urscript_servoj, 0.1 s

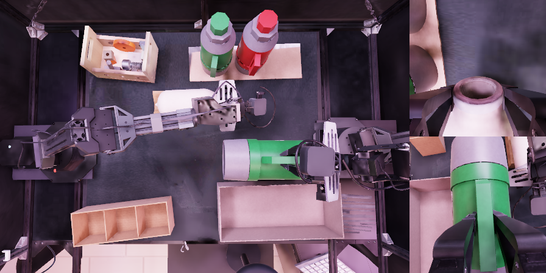R joints 15 -38 29 -11 61 16, -31 -180 304, 0 64 -77, 100 -1 -1, 15. L joints 9 45 -33 21 76 1, 158 -55 52, 34 1 -94, -94 -2 -34, 48. Camera -13 -3 857, 7 0 -100, -2 -100 0
servoj([0.2597, -0.6718, 0.4978, -0.1847, 1.0652, 0.2851]) # right
rq_move(189) # right
servoj([0.1506, 0.7839, -0.5680, 0.3679, 1.3257, 0.0174]) # left
rq_move(43) # left

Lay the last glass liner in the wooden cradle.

rq_move(255) # right
servoj([0.1445, 0.7774, -0.5499, 0.3776, 1.3230, 0.0167]) # left
rq_move(0) # left
